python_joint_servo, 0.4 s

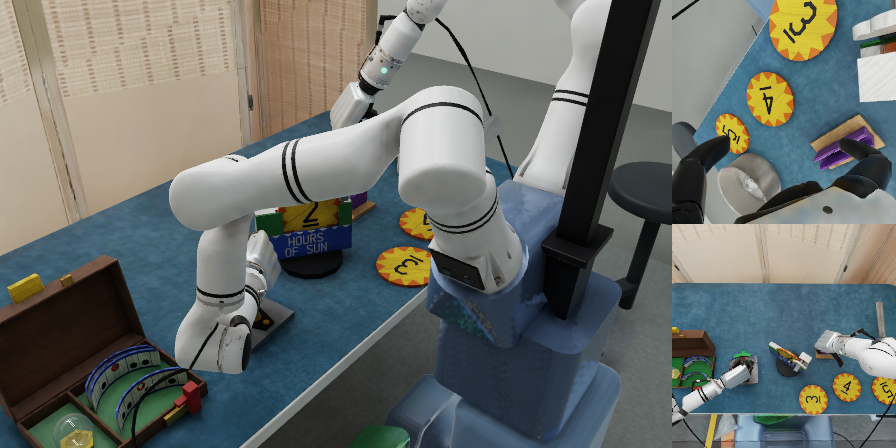R joints 96 -46 -11 -96 -36 -11 -27, 395 -201 196, -35 -30 -89, 64 61 -46, 98, tips -1 72 143, -9 155 156, -18 81 95, -35 85 84, -51 84 72. L joints -60 -95 43 -69 74 93 69, 413 171 89, 71 1 -70, 6 -100 5, 30, tips 1 91 125, 20 118 157, 26 76 99, 42 76 86, 54 81 69. Camera -267 719 762, 53 -65 -55, -77 -63 0
right.servo_j([1.680, -0.809, -0.184, -1.676, -0.636, -0.194, -0.471])
right.gripper.move(0.098)
right.move_thumb(-0.001, 0.072, 0.143)
right.move_index(-0.009, 0.155, 0.156)
right.move_middle(-0.018, 0.081, 0.095)
right.move_ring(-0.035, 0.085, 0.084)
right.move_little(-0.051, 0.084, 0.072)
left.servo_j([-1.053, -1.665, 0.754, -1.204, 1.284, 1.617, 1.201])
left.gripper.move(0.030)
left.move_thumb(0.001, 0.091, 0.125)
left.move_index(0.020, 0.118, 0.157)
left.move_middle(0.026, 0.076, 0.099)
left.move_ring(0.042, 0.076, 0.086)
left.move_little(0.054, 0.081, 0.069)

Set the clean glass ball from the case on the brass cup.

right.servo_j([1.187, -0.856, -0.217, -1.857, -0.870, 0.371, -0.557])
right.gripper.move(0.103)
right.move_index(-0.009, 0.154, 0.156)
left.servo_j([-0.966, -1.554, 0.722, -1.498, 1.248, 1.757, 1.242])
left.gripper.move(0.053)
left.move_thumb(0.002, 0.087, 0.130)
left.move_index(0.020, 0.125, 0.159)
